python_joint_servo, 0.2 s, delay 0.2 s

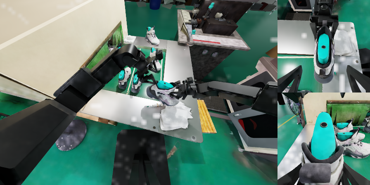R joints -50 57 89 -87 -41 35 -29, 478 -165 200, 18 96 -20, 98 -18 0, 54. L joints 47 -16 -50 89 67 -47 -69, 496 -62 299, -13 -73 -67, -98 18 0, 79. Torso joints 13. Base. Camera 219 25 616, 49 0 -87, 0 -100 0
right.servo_j([-0.875, 0.992, 1.556, -1.523, -0.716, 0.603, -0.513])
right.gripper.move(0.054)
left.servo_j([0.825, -0.283, -0.866, 1.547, 1.166, -0.820, -1.210])
left.gripper.move(0.079)
torso.move(0.013)
base.move(0.000, 0.000, 0.000)

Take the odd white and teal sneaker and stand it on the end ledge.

right.gripper.move(0.023)
left.gripper.move(0.080)
base.move(-0.002, 0.001, -0.039)
